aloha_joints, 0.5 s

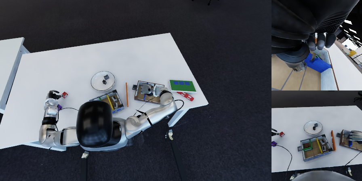R joints -88 -86 130 10 -58 -15 -47, 298 -255 35, 45 -18 -88, -31 -95 3, 28, tips -12 -77 134, -12 -117 132, 0 -81 80, 14 -82 76, 29 -85 72. L joints -5 56 -4 3 -14 40 -2, 345 338 56, 55 -43 -71, 61 80 -1, 33, tips -7 70 135, -10 116 133, 0 80 80, 14 84 74, 31 84 74. Camera -142 -125 831, 50 -6 -87, -14 -99 0
[-0.084, 0.985, -0.070, 0.045, -0.251, 0.707, -0.029, 0.38, -0.007, 0.070, 0.135, -0.010, 0.116, 0.133, 0.000, 0.080, 0.080, 0.014, 0.084, 0.074, 0.031, 0.084, 0.074, -1.528, -1.497, 2.272, 0.181, -1.016, -0.257, -0.825, 0.30, -0.012, -0.077, 0.134, -0.012, -0.117, 0.132, 0.000, -0.081, 0.080, 0.014, -0.082, 0.076, 0.029, -0.085, 0.072]

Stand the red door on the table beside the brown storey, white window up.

[-0.105, 0.922, -0.122, 0.125, -0.216, 0.635, 0.000, 0.44, -0.007, 0.070, 0.135, -0.010, 0.115, 0.132, 0.000, 0.080, 0.079, 0.014, 0.084, 0.074, 0.031, 0.084, 0.074, -1.528, -1.497, 2.272, 0.181, -1.016, -0.257, -0.825, 0.34, -0.012, -0.077, 0.133, -0.012, -0.117, 0.132, 0.000, -0.081, 0.080, 0.014, -0.082, 0.076, 0.029, -0.085, 0.072]
